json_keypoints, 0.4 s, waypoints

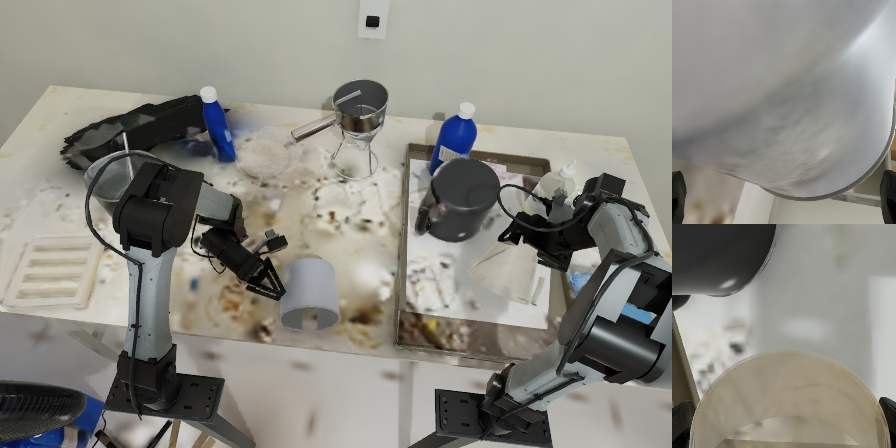R 320 -385 151, 33 28 -90, -27 -89 -37, 88. L 215 124 73, -49 -81 -34, -30 -21 93, 97. Camera -146 -8 888, 56 2 -83, 6 -100 2
{"right": {"points": [280.9, -418.5, 258.9, 334.9, -337.1, 170.7, 305.7, -433.0, 130.5]}, "left": {"points": [273.7, 220.9, 113.7, 197.7, 112.0, 127.9, 232.8, 136.5, 18.6]}}

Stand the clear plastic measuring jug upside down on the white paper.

{"right": {"points": [281.3, -459.8, 248.5, 352.1, -369.5, 189.1, 376.2, -458.1, 160.7]}, "left": {"points": [273.7, 221.0, 113.7, 197.6, 111.9, 128.2, 232.9, 136.6, 18.2]}}
